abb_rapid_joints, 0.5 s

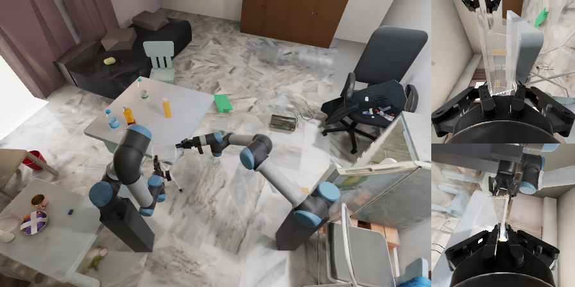R joints -137 -12 51 -205 -35 -114, 417 247 826, -16 98 -14, -23 10 97, 10. L joints -279 -57 146 -88 -21 -90, 335 391 782, 98 19 0, 0 0 -100, 53. Camera -540 0 2066, 62 -1 -79, -1 -100 0
T_ROB_R: MoveAbsJ [-137.3,-12.4,50.8,-204.7,-34.6,-114.0], vmax, fine, tool0;
T_ROB_R: g_MoveTo 10.4;
T_ROB_L: MoveAbsJ [-279.5,-57.2,145.7,-87.9,-20.7,-90.4], vmax, fine, tool0;
T_ROB_L: g_MoveTo 52.8;

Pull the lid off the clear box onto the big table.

T_ROB_R: MoveAbsJ [-137.2,-12.6,50.8,-204.7,-34.5,-114.1], vmax, fine, tool0;
T_ROB_R: g_MoveTo 0.3;
T_ROB_L: g_MoveTo 82.8;
